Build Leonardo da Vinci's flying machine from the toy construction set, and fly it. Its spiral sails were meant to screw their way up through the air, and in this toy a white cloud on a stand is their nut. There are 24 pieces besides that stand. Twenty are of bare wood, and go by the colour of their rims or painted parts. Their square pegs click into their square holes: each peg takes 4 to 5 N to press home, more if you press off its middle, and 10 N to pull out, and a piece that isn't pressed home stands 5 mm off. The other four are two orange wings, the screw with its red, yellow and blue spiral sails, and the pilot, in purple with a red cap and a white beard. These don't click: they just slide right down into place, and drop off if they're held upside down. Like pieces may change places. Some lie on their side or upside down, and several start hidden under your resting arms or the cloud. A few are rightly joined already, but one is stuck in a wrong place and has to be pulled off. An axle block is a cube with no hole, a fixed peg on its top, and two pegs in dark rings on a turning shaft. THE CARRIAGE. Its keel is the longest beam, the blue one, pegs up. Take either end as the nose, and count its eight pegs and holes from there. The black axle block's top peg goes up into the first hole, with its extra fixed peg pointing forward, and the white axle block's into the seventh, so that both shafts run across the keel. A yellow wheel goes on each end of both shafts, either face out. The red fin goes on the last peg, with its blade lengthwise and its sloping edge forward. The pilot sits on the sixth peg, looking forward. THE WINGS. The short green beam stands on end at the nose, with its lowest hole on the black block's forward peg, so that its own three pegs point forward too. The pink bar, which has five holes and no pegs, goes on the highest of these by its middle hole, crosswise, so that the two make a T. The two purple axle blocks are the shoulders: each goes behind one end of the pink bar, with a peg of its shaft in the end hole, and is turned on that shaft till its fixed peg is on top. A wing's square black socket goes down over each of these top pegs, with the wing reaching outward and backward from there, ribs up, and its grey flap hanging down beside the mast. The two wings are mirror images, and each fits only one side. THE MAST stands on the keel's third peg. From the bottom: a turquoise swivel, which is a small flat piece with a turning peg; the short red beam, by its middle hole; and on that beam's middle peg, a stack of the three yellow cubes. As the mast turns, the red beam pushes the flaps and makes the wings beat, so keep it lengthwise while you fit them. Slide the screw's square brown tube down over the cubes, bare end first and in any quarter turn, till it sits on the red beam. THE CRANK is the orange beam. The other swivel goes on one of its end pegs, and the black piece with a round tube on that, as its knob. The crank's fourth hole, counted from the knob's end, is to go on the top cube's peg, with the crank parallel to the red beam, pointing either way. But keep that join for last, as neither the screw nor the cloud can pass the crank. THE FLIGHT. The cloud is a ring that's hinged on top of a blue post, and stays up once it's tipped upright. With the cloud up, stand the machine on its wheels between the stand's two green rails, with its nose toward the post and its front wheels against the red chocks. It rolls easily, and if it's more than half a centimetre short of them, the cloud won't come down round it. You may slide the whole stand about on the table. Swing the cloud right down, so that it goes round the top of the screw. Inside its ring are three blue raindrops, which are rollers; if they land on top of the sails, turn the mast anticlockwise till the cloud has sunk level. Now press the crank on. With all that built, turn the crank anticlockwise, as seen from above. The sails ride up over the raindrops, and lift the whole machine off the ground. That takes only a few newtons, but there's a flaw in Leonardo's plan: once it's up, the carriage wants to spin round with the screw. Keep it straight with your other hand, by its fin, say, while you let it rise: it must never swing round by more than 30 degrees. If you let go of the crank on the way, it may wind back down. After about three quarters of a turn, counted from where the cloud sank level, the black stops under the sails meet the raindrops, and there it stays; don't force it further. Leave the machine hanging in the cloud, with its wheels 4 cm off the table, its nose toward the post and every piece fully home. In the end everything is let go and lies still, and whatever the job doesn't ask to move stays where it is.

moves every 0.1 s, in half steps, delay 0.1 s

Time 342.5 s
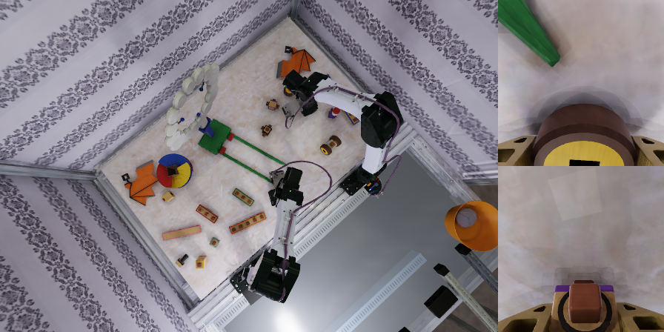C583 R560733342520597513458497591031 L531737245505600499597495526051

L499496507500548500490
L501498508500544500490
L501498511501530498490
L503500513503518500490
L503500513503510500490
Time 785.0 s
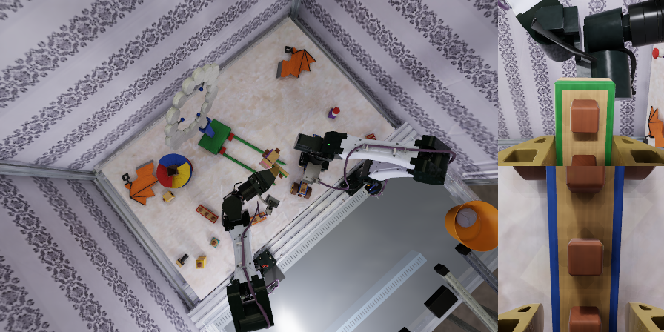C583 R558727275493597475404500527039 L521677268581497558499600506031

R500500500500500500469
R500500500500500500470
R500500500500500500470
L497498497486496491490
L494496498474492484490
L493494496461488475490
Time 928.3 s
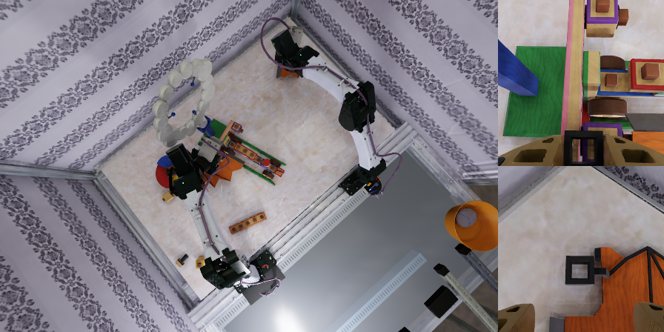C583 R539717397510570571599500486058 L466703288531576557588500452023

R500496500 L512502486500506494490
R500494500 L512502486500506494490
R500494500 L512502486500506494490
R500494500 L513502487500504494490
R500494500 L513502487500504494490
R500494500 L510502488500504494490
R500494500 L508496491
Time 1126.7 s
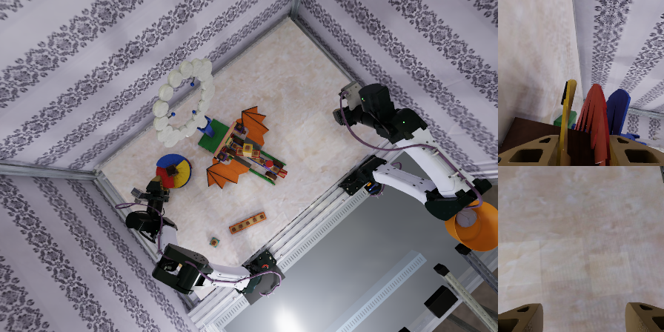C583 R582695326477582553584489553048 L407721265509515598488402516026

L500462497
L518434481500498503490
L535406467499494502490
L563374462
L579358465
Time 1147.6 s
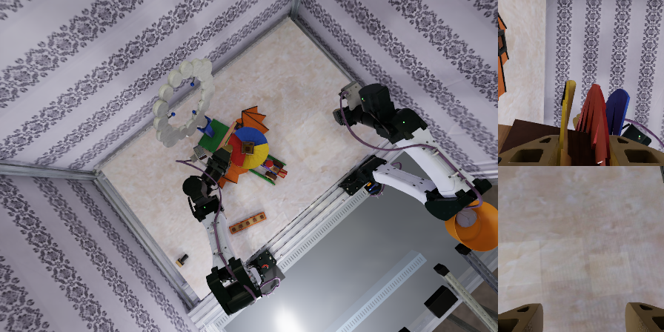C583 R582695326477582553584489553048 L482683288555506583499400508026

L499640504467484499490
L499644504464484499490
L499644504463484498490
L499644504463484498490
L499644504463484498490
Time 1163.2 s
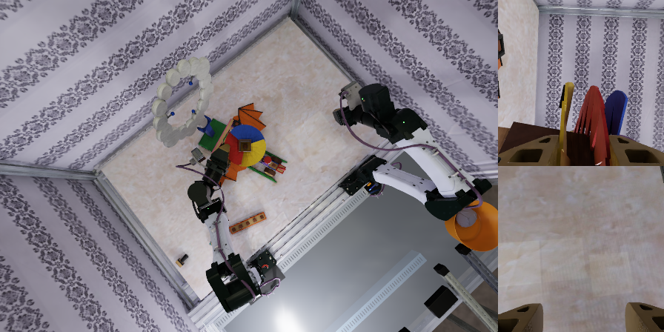C583 R582695326477582553584489553048 L480683289546502589495400505026

L501492508485518503490
L500492506487516503490
L499492504490514502490
L498494499494510500490
L500498494496508499490
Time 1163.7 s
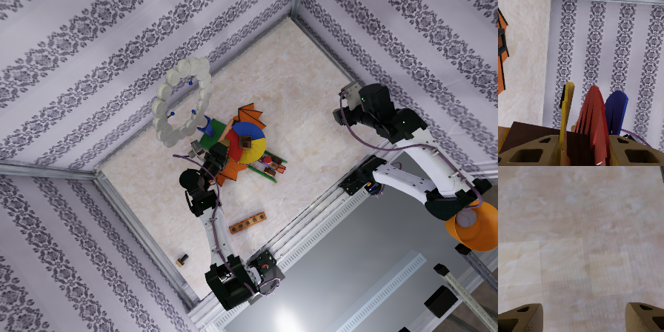C583 R582695326477582553584489553048 L480683292554510584498401513026

L498498493498506499490
L498498493
L497498495
L497498495
L497498495
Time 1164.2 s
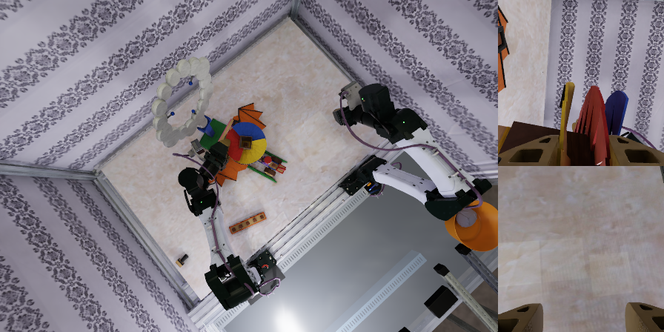C583 R582695326477582553584489553048 L481682292555510583499401513026

L497498495
L497498495
L497498495
L498500496
hold
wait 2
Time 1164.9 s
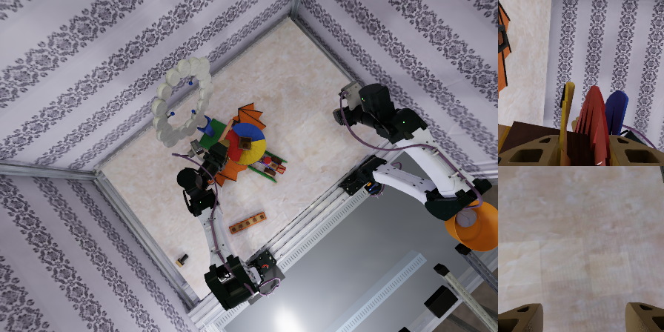C583 R582695326477582553584489553048 L480682292556510582498401514026

hold
hold
hold
hold
L497500500500498500514
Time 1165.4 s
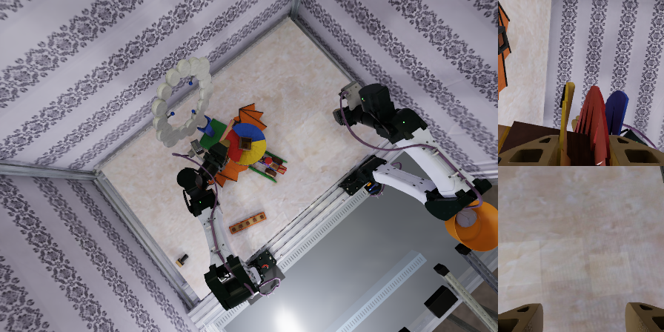C583 R582695326477582553584489553048 L480682292556510582498401514026

L497500500500498500511
L497500500500498500509
hold
hold
hold
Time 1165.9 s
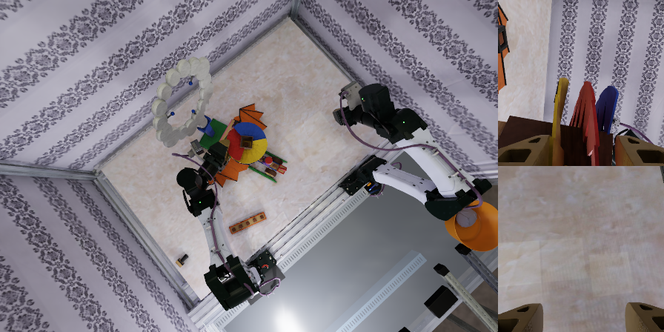C583 R582695326477582553584489553048 L480682291556510582498401514037

L499504502
L499510502
L499512502
L502518501
L500520500
L500518500
L503522500
L501526498
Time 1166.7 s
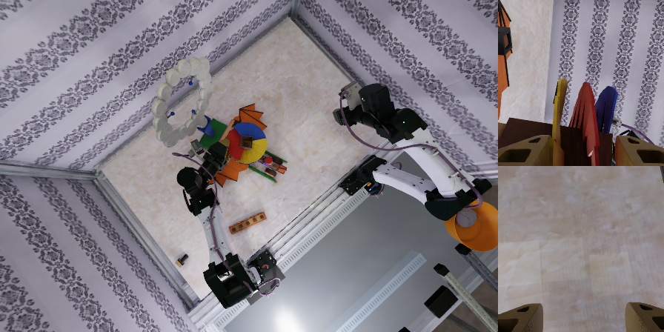C583 R582695326477582553584489553048 L480684292556511582498401514037

L503524497
L504524498
L504526498
L504522498
L504526498
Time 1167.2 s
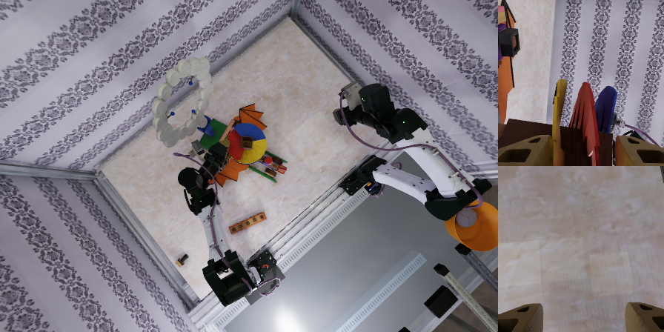C583 R582695326477582553584489553048 L480687292556511582498401514037

L504526498
L504522498
L504526498500500500500
L505526497
L505524497
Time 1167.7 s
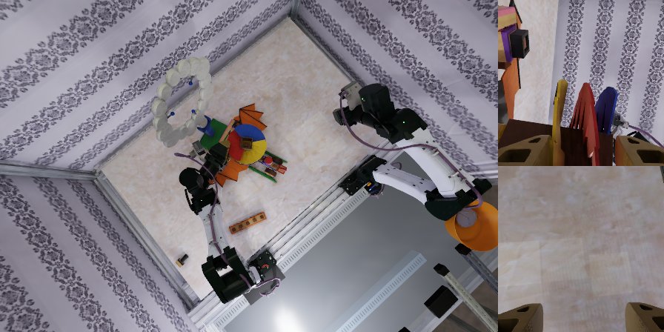C583 R582695326477582553584489553048 L480689292556511582497401515037

L507524495
L508524496
L508522496
L508526496
L508526496
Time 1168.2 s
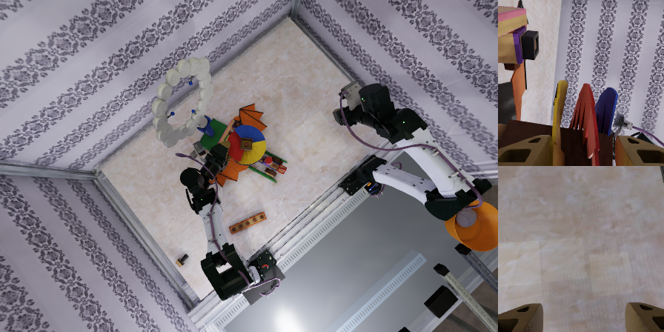C583 R582695326477582553584489553048 L480692292556511582497401515037

L508522496
L508524496
L508524496
L508522496
L509526495
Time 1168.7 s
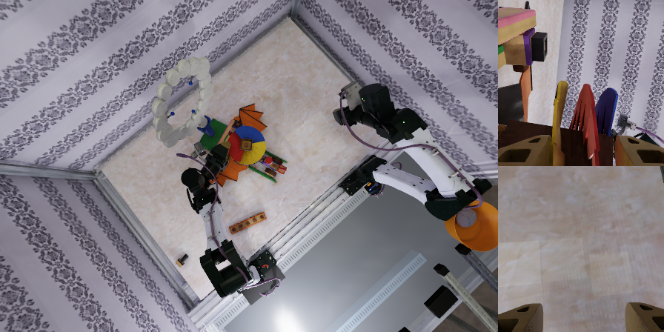C583 R582695326477582553584489553048 L480695292556511582497401515037

L509526495
L509522495
L508518496
L508512496
L508512496
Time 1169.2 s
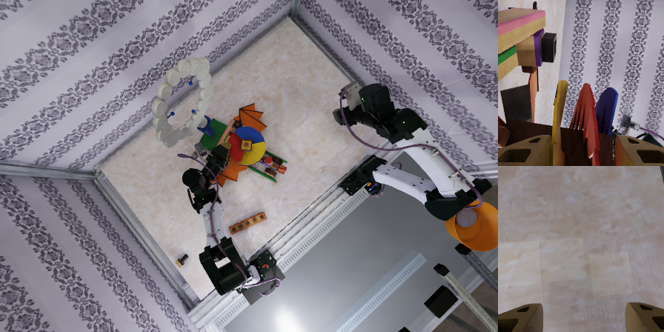C583 R582695326477582553584489553048 L480697292556511582497401515037

L509512495
L508512496
L509512495
L509512495
L509512495
L508512496
L508512496
L508512496
L508512496
L508512496
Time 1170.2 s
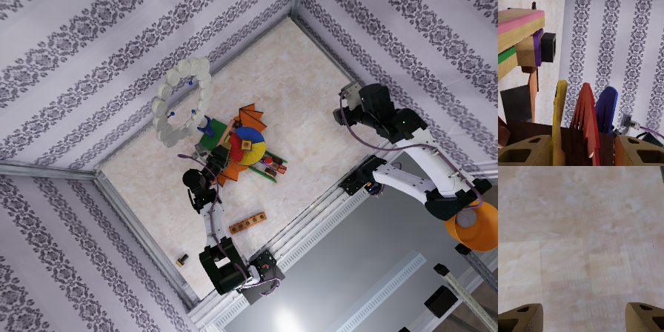C583 R582695326477582553584489553048 L480697292556510582498401514037

L508512499
L508512499
L507512498
L507512498
L507512498
L508512499
L507512498
L507512498
L507512498
L507512498
L507512498
L506512500
L503512500
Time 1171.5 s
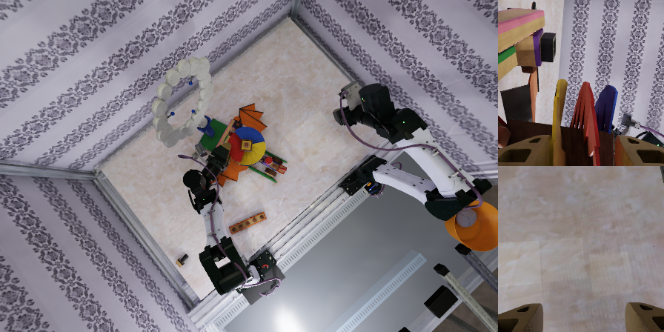C583 R582695326477582553584489553048 L480697292556510582499401513037

L503510500
L503512500
L503512500
L503510500
L503510500
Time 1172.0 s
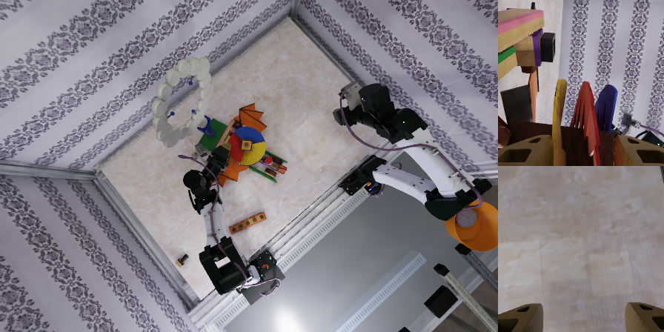C583 R582695326477582553584489553048 L480697292556509582499401512037

L503512500
L503510500
L503510500
L503512500
L503512500
L503510500
L503512500
L503516500493498496464
L501520498491498495464
L500518500493498496475
L500522500490498497475
L499522502490496497475
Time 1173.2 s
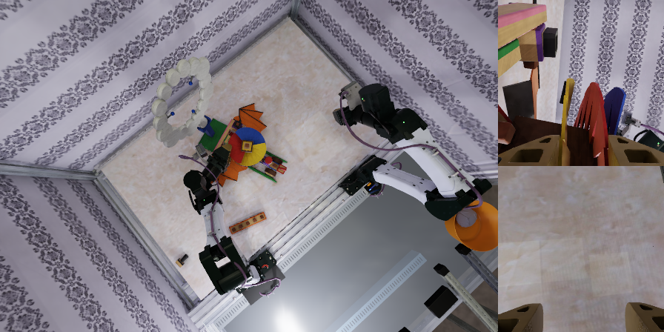C583 R582695326477582553584489553048 L480698291557510582498401513026

L499522502491496498490
L499520502491498498490
L500518500491498498490
L500516500491498498490
L500516500491498498490
L499516502491498498490
L500518500491498498490
L500516500491498498490
L500518500491498498490
L500516500491498498490
L500518500491498498490
L500518500491498498490
L502516501491498498490
L500516500491498498490
L499516502491498498490
L499516502491498498490
L500516500491498498490
L500516500491498498490
L500516500491498498490
L500516500491498498490
L500518500491498498490
L500516500493498496490
L497522500490498497490
L494528500488498495490
L492532501487498494490
L489532504487498494490
L488532505487498494490
L486532507488498495490
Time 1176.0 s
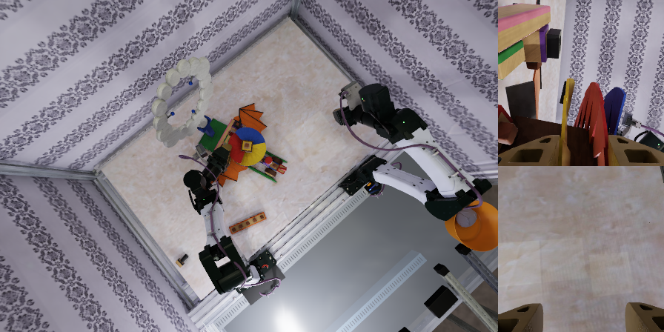C583 R582695326477582553584489553048 L480698291557510581497401514026

L484530507488498495490
L485530506488498495490
L488530505488498495490
L489530504490496497490
L487530503490496497490
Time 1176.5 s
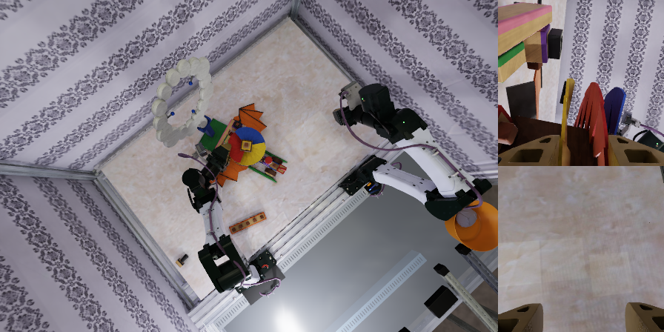C583 R582695326477582553584489553048 L480698292558510581496401515026

L487530503490496497490
L487530503490496497490
L487528503490496497490
L487530503490496497490
L487530503490496497490
L487530503490496497490
L484530507490496497490
L479530509490496497490
L479530509490496497490
L481528507491496498490
L481528507491494498490
L482528506491494498490
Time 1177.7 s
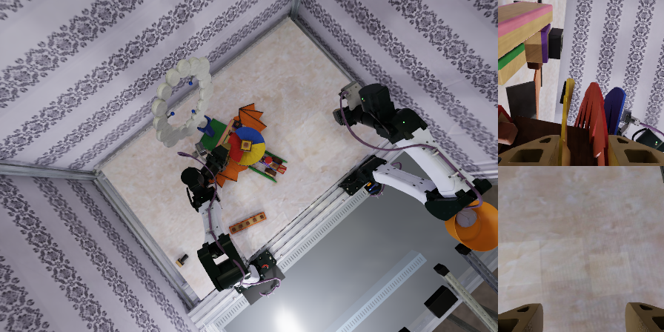C583 R582695326477582553584489553048 L480699292560510579496401516026

L482528506491492498490
L482528506491492498490
L482528506491492498490
L482528506491492498490
L482528506491492498490
L482528506491492498490
L478528508493490499490
L471528510493488499490
L467526511492486501490
L463526513493484502490
L460526513493482502490
L457526514493480502490
L457526514493482502490
L458526512493482502490
L460526513493482502490
L464526512493482502490
L464526512493482502490
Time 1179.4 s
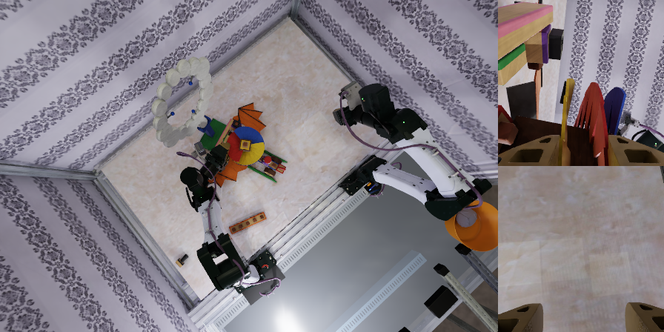C583 R582695326477582553584489553048 L479699292559510580496401516026

L464526512493482502490
L464526512493482502490
L463526510493482502490
L463526510493482502490
L464526512493482502490
L482512506497492500490
L500500500500500500490
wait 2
L496502502
L496502502
L496502502
L496502502
L496502502
L496502502
hold
L497502500500500500523
L497500500500500500523
L497502500500500500520
L500514497491500495500
L501514496491500495500
L501514496491500495500
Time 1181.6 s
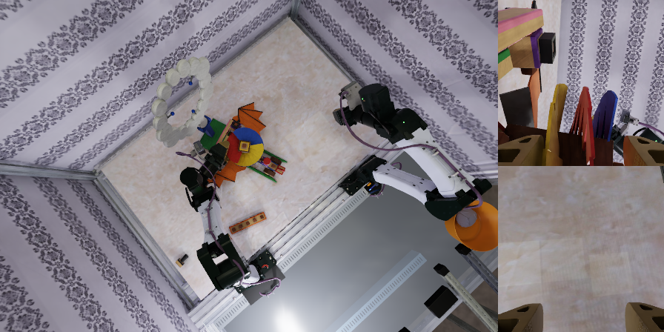C583 R582695326477582553584489553048 L479697293559509580498401512047

L485514480491498495500
L468512463491498495500
L454508440491498495500
L439506420490496494500
L448494419491498495500
L461468431506500508500
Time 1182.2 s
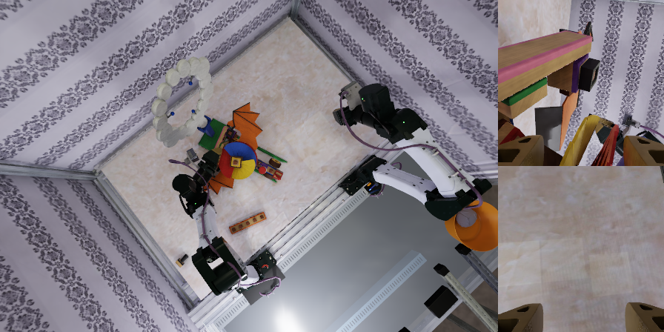C583 R582695326477582553584489553048 L468703284554513583494402519047

L476436441522504524500
L483412449536506538500
L482404453540504546500
L481404458540504549500
L482408462538502551500
